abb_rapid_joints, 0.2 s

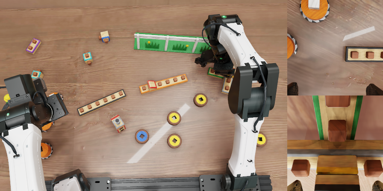R joints 4 135 113 -83 26 -64, 411 -297 65, -16 -48 -86, 95 -30 -1, 57. L joints 18 65 56 -60 5 -8, 240 314 164, 37 2 -93, 40 -91 14, 58. Camera 20 38 903, 33 -1 -94, -2 -100 0
T_ROB_R: MoveAbsJ [4.3,134.9,113.0,-83.4,25.6,-63.8], vmax, fine, tool0;
T_ROB_R: g_MoveTo 56.6;
T_ROB_L: MoveAbsJ [18.2,65.4,55.6,-59.6,4.6,-7.7], vmax, fine, tool0;
T_ROB_L: g_MoveTo 57.6;

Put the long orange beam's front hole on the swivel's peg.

T_ROB_R: MoveAbsJ [4.9,135.0,114.5,-84.5,25.6,-63.3], vmax, fine, tool0;
T_ROB_R: g_MoveTo 57.2;
T_ROB_L: g_MoveTo 57.7;
